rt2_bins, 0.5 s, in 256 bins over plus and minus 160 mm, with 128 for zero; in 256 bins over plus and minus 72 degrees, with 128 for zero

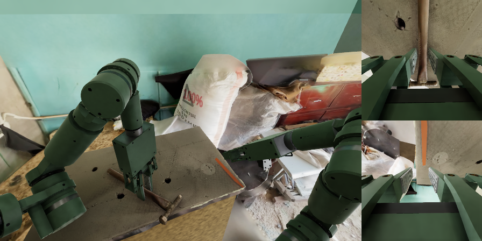R 507 -167 554, 61 28 -74, -43 90 0, 38. L 410 101 497, 0 0 -100, 87 -49 0, 25. Base. Camera 106 -2 942, 83 0 -55, 0 -100 0

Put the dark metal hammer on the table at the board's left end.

0 128 128 128 128 128 128 144 147 160 167 126 124 119 255 128 128 128
